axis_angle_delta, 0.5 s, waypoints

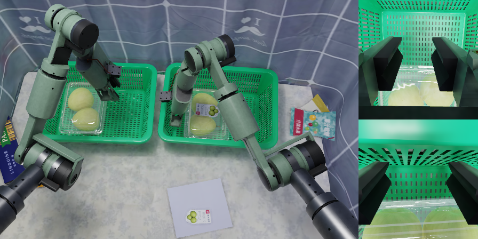R 567 -9 65, 10 14 -99, 99 -5 9, 52. L 579 158 163, 4 -22 -98, -100 0 -4, 28. Camera 17 -39 1180, 42 1 -91, 3 -100 0

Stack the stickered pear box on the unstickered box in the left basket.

right position: 0.0 0.5 0.0; rotation: 0.91 0.19 0.37 0.1; gripper: 5.3
left position: 0.0 0.0 0.0; gripper: 3.0
